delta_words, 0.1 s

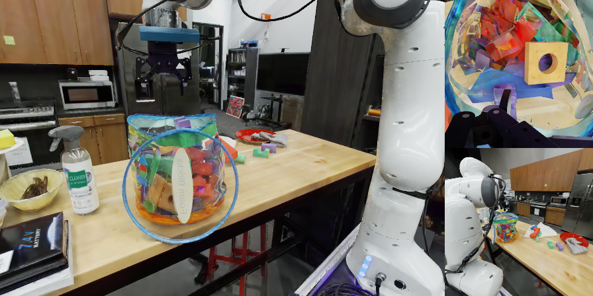R -159 98 681, 0 100 2, -94 0 -34, 88. Camera 436, 1 34 94, 100 -2 0

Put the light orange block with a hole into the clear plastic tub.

R left 4 near 1 tipnear 1 open 1
